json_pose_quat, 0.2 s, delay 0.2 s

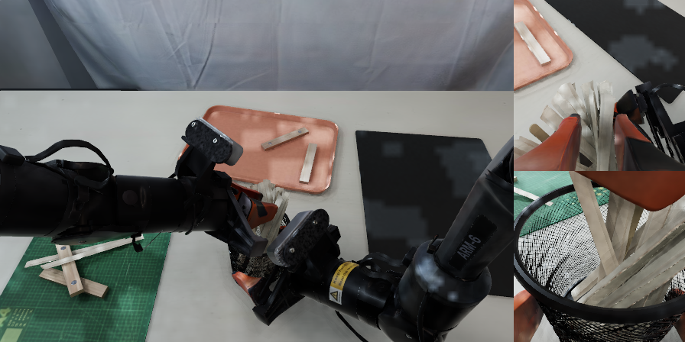R 253 -17 36, 57 69 -45, 77 -64 -1, 87. L 275 -12 122, 44 -70 -56, -79 -60 13, 21. Camera -12 -14 483, 70 1 -72, 0 -100 -1
{"right": {"position": [0.253, -0.017, 0.036], "rotation": [0.227, -0.772, -0.359, -0.473], "gripper": 0.087}, "left": {"position": [0.275, -0.012, 0.122], "rotation": [0.261, 0.803, -0.366, 0.391], "gripper": 0.021}}

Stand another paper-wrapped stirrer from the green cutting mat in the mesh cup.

{"right": {"gripper": 0.078}, "left": {"position": [0.274, -0.014, 0.125], "rotation": [0.272, 0.801, -0.361, 0.394]}}
